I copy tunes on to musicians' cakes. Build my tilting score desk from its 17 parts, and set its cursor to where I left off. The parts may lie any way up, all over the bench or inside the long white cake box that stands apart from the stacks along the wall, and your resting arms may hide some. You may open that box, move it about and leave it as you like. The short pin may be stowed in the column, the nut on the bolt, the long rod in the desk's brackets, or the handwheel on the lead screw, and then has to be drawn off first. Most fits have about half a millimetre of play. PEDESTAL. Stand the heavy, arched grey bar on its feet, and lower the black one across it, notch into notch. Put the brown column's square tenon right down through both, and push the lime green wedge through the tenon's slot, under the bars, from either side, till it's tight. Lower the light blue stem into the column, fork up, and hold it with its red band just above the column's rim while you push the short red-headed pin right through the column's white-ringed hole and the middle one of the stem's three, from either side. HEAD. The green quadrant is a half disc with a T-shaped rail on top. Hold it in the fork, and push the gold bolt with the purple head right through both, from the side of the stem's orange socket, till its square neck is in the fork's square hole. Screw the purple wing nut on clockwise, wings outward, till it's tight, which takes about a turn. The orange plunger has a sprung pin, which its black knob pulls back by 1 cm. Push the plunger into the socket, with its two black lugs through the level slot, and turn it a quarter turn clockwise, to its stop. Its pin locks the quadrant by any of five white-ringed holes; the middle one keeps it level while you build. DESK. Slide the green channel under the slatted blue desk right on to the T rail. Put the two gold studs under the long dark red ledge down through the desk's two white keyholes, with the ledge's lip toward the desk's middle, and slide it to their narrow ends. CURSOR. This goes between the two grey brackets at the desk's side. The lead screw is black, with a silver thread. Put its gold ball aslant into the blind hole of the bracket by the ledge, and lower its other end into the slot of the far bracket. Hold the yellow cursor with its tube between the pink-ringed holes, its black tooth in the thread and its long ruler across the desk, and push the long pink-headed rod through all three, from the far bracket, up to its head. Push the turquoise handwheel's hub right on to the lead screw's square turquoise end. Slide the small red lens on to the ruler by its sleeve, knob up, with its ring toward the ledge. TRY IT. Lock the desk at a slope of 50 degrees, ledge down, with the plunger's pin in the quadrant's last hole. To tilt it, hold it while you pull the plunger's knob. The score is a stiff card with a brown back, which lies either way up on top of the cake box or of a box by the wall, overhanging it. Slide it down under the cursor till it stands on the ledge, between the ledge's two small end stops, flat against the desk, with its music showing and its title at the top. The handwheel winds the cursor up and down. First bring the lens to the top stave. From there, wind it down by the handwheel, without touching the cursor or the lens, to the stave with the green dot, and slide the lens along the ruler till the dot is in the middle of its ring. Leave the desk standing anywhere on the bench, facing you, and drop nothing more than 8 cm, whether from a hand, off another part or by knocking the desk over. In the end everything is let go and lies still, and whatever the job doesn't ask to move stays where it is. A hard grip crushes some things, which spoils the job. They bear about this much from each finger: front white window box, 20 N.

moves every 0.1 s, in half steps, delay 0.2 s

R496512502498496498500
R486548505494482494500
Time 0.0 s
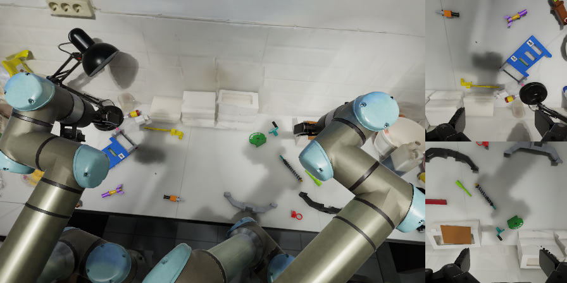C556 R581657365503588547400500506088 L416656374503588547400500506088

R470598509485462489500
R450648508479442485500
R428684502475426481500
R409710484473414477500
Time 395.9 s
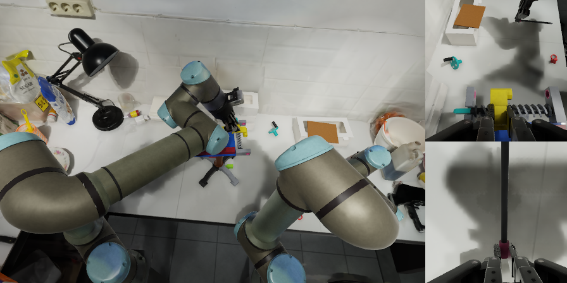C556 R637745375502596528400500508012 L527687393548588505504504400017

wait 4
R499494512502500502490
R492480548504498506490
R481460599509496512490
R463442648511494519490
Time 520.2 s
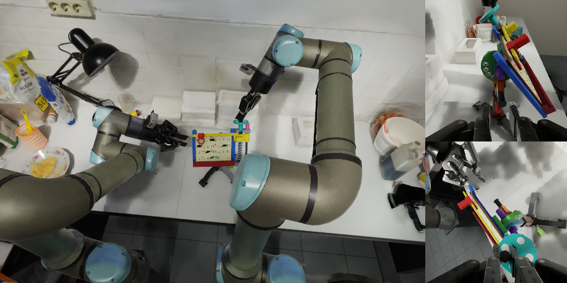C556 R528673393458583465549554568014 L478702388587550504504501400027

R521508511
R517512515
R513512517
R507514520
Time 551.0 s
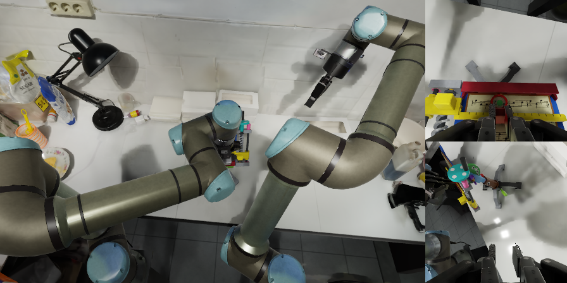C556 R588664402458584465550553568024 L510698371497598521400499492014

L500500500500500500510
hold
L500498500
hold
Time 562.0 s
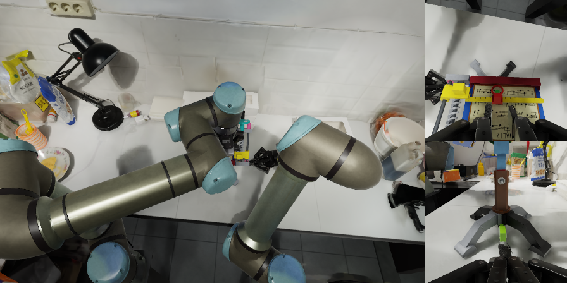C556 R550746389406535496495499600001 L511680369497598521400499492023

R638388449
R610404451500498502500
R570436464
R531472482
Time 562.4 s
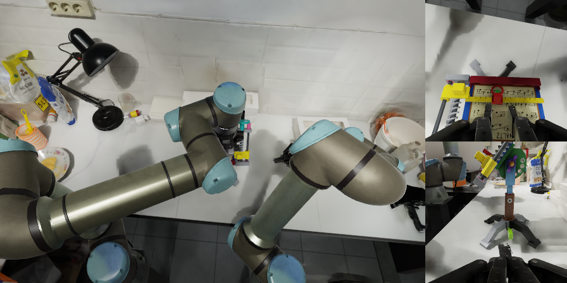C556 R575726381406534495495499600001 L511680369497598521400499492023

R506492496
hold
hold
hold
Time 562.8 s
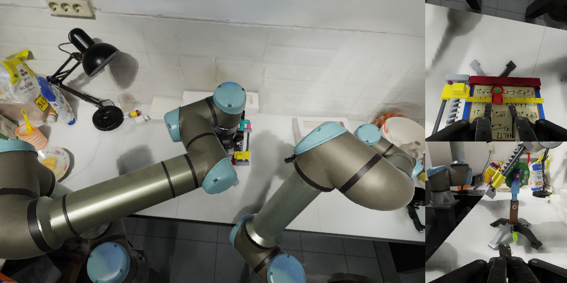C556 R579722379406534495494499600001 L511680369497598521400499492023

L484496509500496498500
L443484529502486494500
L383468556505472488500
L323452571509458482500
L279444569511448477500
L248442553515442475500
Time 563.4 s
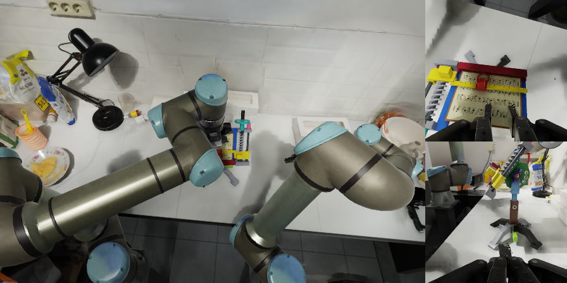C556 R579722379406534495494499600001 L493675377501597524403506478023

L237444525517440475500
L241448495521440477500
L264454470521444481500
L302466456519452485500
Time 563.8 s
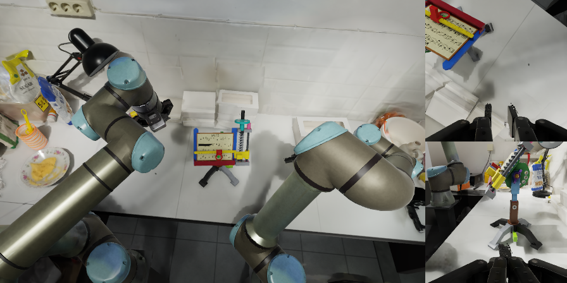C556 R579722379406534495494499600001 L446665383505593535420525446023

L352476455515464489500
L410486466510478494500
L461494484504490498500
L490500497
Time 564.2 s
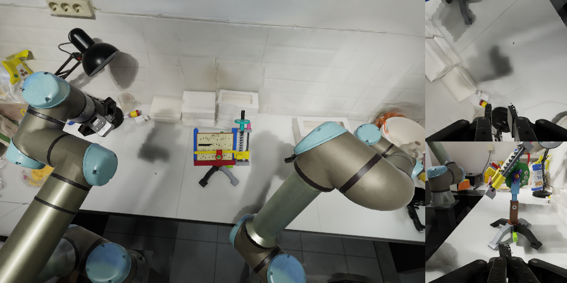C556 R579722379406534495494499600001 L416659376501589546438537431023

hold
hold
hold
R500500500500500500540 L500500500500500500540
R500500500500500500540 L500500500500500500540
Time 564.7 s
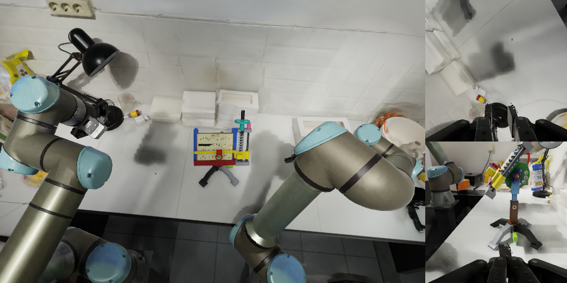C556 R579722379406534495494499600001 L415659375501589546439537430023

R500500500500500500540 L500500500500500500540
R500500500500500500540 L500500500500500500540
R500500500500500500540 L500500500500500500538
R500500500500500500540 L500500500500500500525
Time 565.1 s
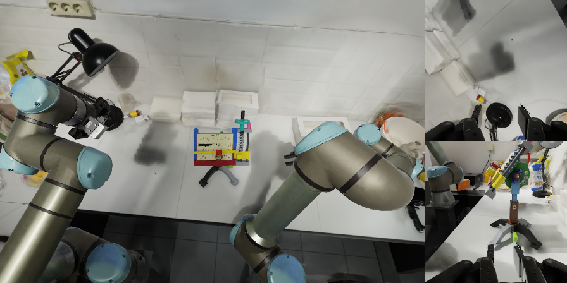C556 R579722379406534495494499600041 L415659375501589546439537430061

R500500500500500500534 L500500500500500500513
R500500500500500500521
R500500500500500500508
hold
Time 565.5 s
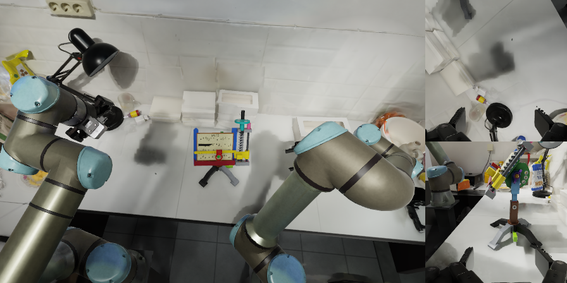C556 R579722379406534495494499600086 L415659375501589546439537430087

hold
hold
hold
hold
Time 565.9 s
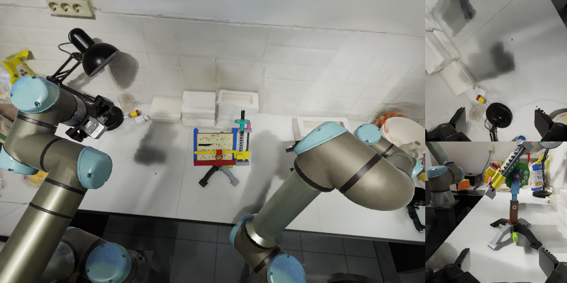C556 R579722379406534495494499600087 L415659375501589546439537430087

hold
hold
hold
hold
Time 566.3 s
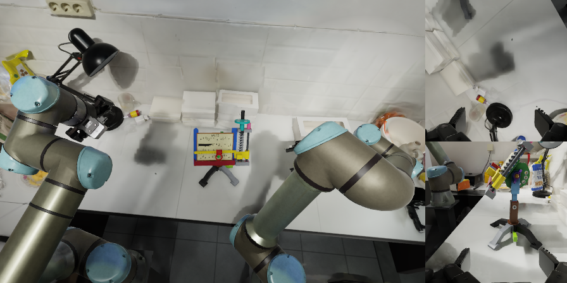C556 R579722379406534495494499600087 L415659375501589546439537430087

hold
hold
hold
hold
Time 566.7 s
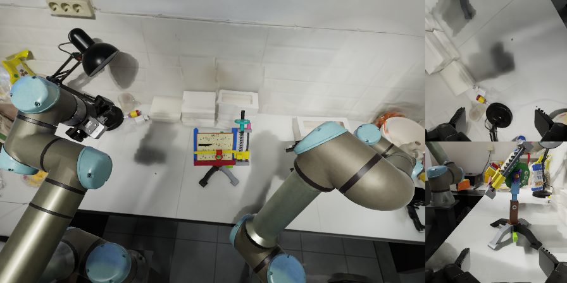C556 R579722379406534495494499600087 L415659375501589546439537430087

done
